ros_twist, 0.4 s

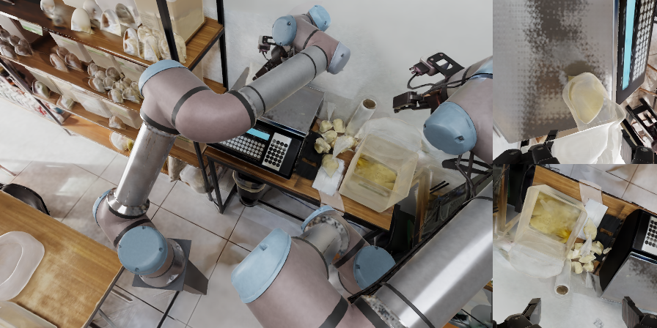R 367 -365 528, 47 -1 -88, 0 100 -1, 87. L 673 34 312, 6 54 -84, -86 46 23, 67. Camera -121 35 1058, 48 2 -88, 8 -100 2

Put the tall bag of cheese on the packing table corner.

right_twist: {linear: {x: 0.000, y: 0.000, z: 0.000}, angular: {x: 0.00, y: 0.00, z: 0.00}}
right_gripper: {position: 0.087}
left_twist: {linear: {x: 0.000, y: 0.000, z: 0.000}, angular: {x: 0.00, y: -0.01, z: 0.00}}
left_gripper: {position: 0.007}
